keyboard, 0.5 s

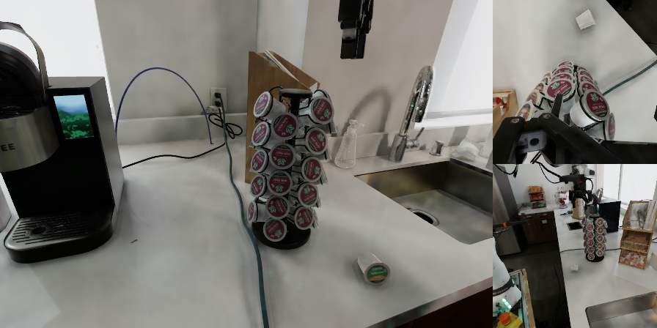R 169 12 439, 7 100 -6, -48 -2 -88, 87. Camera 414, 1 41 91, 100 -3 0

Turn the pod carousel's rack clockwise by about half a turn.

> a39 f7 w41 i1 q5 j3
